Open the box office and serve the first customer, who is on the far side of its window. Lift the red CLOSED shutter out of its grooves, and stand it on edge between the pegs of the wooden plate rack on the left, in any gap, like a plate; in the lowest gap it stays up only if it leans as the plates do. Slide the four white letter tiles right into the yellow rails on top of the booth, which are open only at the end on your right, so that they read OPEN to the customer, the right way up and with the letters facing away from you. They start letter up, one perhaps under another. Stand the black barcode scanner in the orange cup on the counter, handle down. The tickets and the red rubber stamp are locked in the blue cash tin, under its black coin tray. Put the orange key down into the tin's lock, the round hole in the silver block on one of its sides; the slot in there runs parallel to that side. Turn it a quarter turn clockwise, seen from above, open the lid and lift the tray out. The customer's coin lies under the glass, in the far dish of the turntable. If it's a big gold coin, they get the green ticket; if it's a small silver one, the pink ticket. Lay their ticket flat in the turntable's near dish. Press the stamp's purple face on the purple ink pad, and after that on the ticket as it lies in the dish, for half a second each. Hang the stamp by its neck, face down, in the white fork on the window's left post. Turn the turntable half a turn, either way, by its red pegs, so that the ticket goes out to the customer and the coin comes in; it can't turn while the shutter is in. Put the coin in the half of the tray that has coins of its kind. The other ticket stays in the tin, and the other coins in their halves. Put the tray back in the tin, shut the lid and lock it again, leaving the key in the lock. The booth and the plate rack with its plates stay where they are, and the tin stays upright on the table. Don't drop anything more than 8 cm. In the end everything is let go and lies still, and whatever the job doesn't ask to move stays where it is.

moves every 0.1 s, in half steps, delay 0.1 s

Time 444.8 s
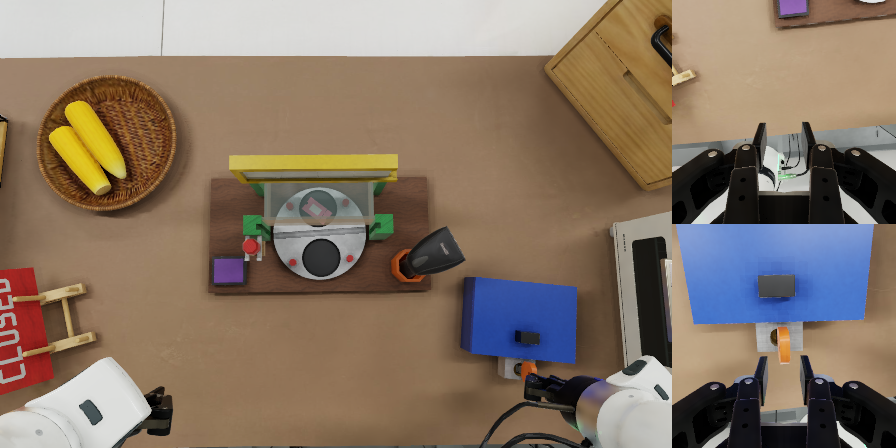C582 R587689211500600500599500488029e566605093 L440645215499600500600501492035e428589097

R492494502
R492494502
R494496503
R495500502
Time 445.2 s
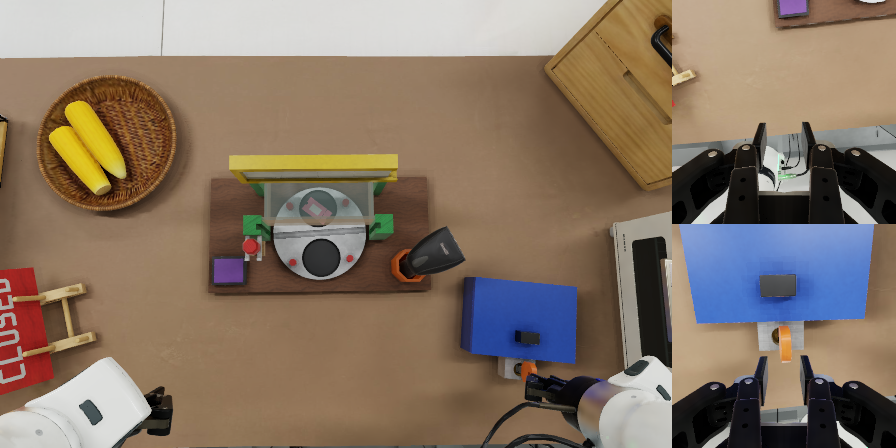C582 R586688211499600500599501488029e566605094 L440645215499600500600501492035e428589097

R495502502
R496504500
R497502501
hold
